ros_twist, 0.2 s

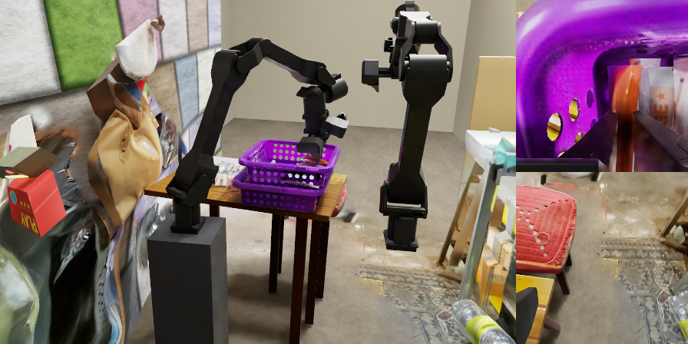R 353 -234 269, 74 0 -67, 0 -100 0, 86. L 330 -40 78, 18 -10 -98, -96 19 -20, 6. Camera -917 -84 456, 93 16 -32, 17 -99 0

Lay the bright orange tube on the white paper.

right_twist: {linear: {x: 0.000, y: 0.000, z: 0.000}, angular: {x: 0.00, y: 0.00, z: 0.00}}
right_gripper: {position: 0.086}
left_twist: {linear: {x: -0.038, y: 0.046, z: 0.238}, angular: {x: 0.00, y: 0.00, z: 0.00}}
left_gripper: {position: 0.000}
